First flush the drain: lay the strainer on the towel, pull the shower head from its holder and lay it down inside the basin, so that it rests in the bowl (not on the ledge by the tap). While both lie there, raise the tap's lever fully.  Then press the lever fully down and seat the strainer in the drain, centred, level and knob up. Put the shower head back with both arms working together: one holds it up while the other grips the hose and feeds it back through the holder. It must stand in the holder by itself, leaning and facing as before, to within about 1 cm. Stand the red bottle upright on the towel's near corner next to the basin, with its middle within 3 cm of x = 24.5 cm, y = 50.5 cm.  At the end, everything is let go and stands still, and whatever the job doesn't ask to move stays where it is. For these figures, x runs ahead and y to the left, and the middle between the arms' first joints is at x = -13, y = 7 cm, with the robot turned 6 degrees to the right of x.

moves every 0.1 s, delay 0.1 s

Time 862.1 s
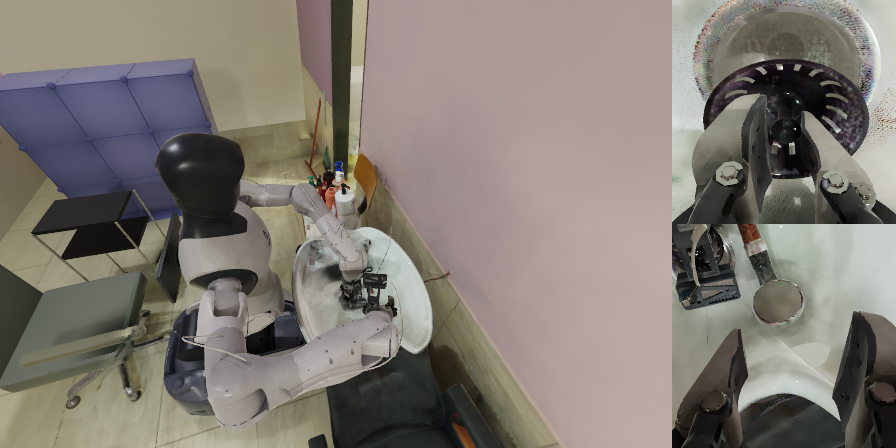C546 R535705366520564574598487485048e448656290 L513773408502600497401501488014e465682468

hold
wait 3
L500508500
L499516500
L498521500
L498520500
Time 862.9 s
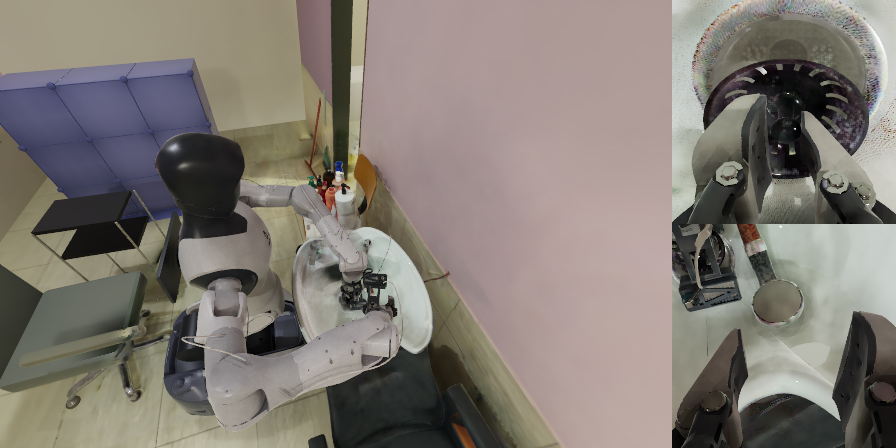C546 R535705366520564574598487485048e448656290 L513777408502600497401501488014e464684467

L499517500
L499514500
L499508500
L499504501
hold
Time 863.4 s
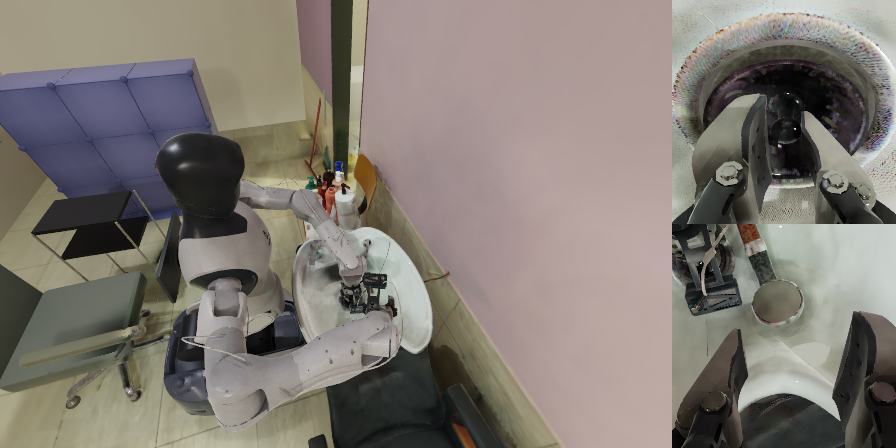C546 R535705366520564574598487485048e448656290 L513782408502600497401501488014e464687465

hold
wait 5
R500500500500500500512 L500500500500500500519
R500500500500500500512 L500500500500500500519
R500500500500500500509 L500500500500500500516
hold
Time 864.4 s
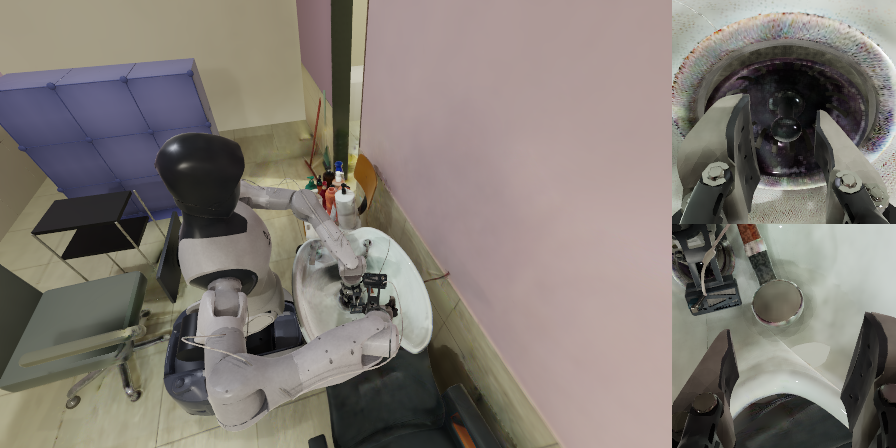C546 R535705366520564575598487485059e448656290 L513782408502600497401501488032e464687465

hold
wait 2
L500488500
L500476500
L498457497499497500500
L494446494499495499500
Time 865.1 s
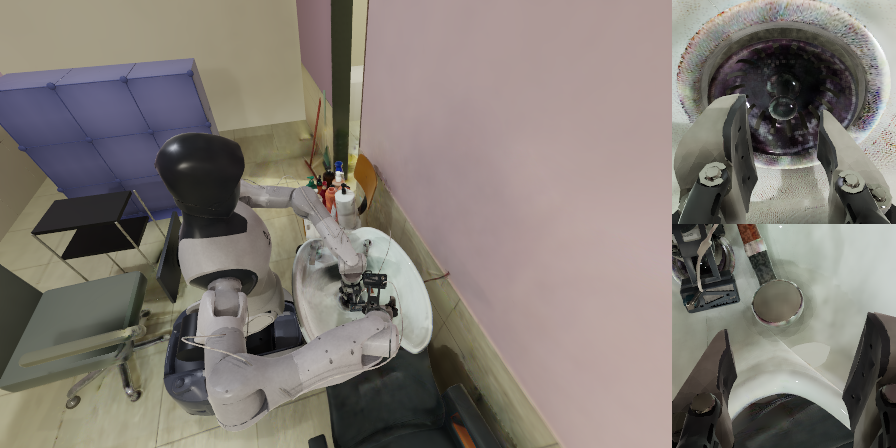C546 R535705366520564575598487485060e448656290 L512774408501600497401500486032e464682468

L492438492498493499500
L489436491498492499500e499470517
L492434494498491498500
L492434494497491499500
L495435501494490497500
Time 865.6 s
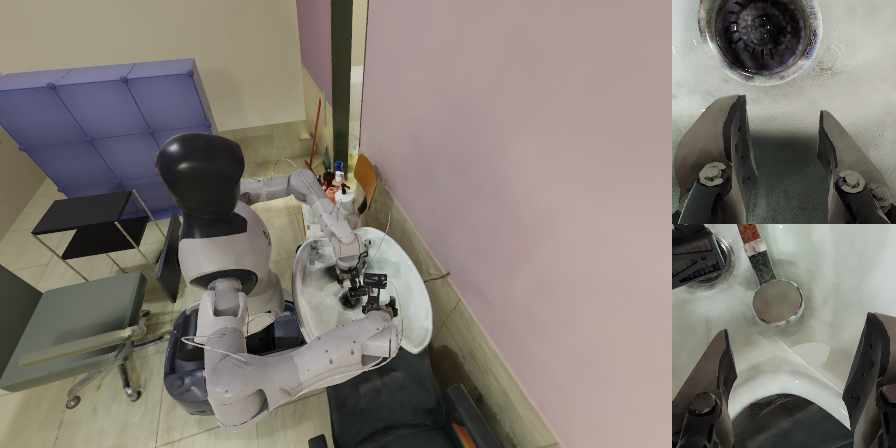C546 R535705366520564575598487485060e448656290 L507743406502600494404500471032e463668478

L496435505491490495500
L496437515486490492500e479466548
L496439521482491490500e471472559
L498441530480491488500
Re500505497 L497443530478491487500
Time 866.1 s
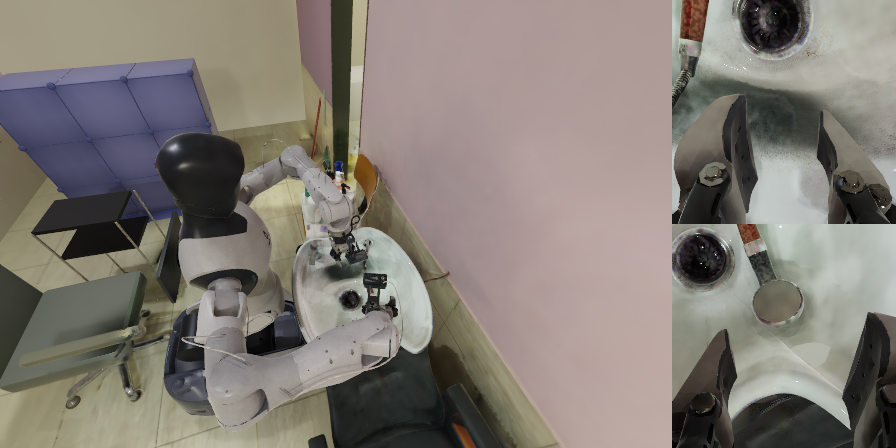C546 R535705366520564575598487485060e449656290 L506713414519593469412502453032e451657500

R500511506499497500500e507506501 L500444532477492484500
R501521514498495500500 L503446534477494482500
R501539523495491502500 L509452537478496478500e447525549
R502549530494488502500 L514457538480497474500e448530541
R501557533493487503500 L516464536482498474500
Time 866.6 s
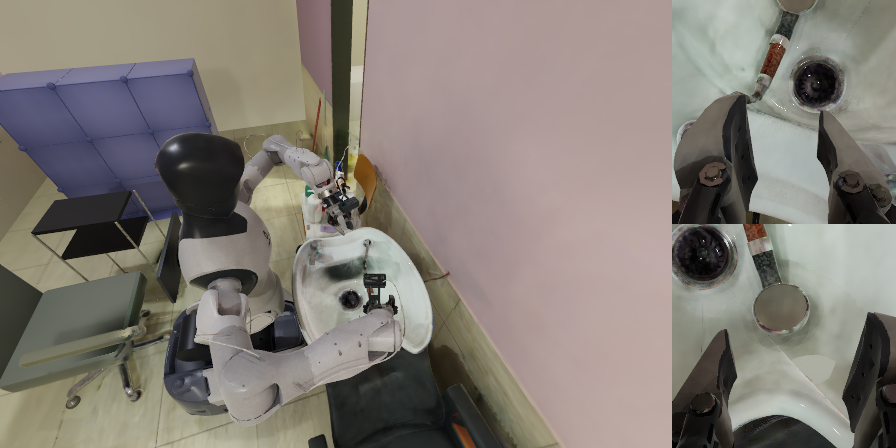C546 R536718374512567573599487496060e457659296 L511686431552561440419513442032e428662526

R501558534493487503500 L518469535484499474500
R501556534493486502500 L514480527489499481500
R501555533493487502500 L510488520492499488500
R501542526495490502500 L504494508496500494500
R500530519496493502500 L502499504
